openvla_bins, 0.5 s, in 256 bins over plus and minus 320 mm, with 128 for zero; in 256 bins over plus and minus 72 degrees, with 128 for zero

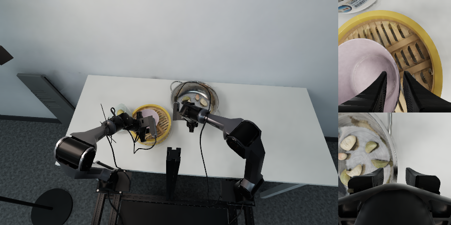R 127 40 1025, 23 23 95, -6 97 -22, 39. L -99 78 987, 42 18 89, 17 95 -27, 21. Camera 981, 1 -52 -86

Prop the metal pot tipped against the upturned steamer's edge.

131 131 141 128 128 128 97 121 124 112 130 127 125 70
